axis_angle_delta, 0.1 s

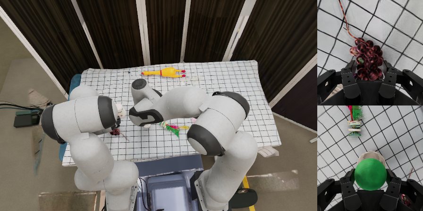R 374 113 134, 0 0 -100, -86 52 0, 58. L 345 329 27, -1 1 -100, -47 88 1, 52. Camera -145 27 1184, 49 0 -87, -3 -100 -2

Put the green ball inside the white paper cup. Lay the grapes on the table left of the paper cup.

right position: -0.2 -0.1 0.0; rotation: -0.41 0.91 -0.03 0.2; gripper: 4.2
left position: -0.4 0.1 0.1; rotation: -0.70 -0.52 0.49 0.5; gripper: 1.2
